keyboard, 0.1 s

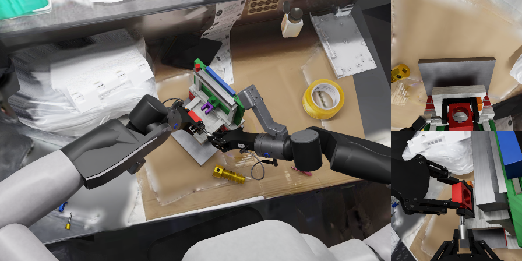R 48 979 294, -74 61 28, 63 50 59, 13. L -10 954 339, 35 87 35, -69 -2 72, 40. Camera 1099, 0 95 30, 100 0 0

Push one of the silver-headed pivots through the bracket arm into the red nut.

R> w1 x13 L> x40
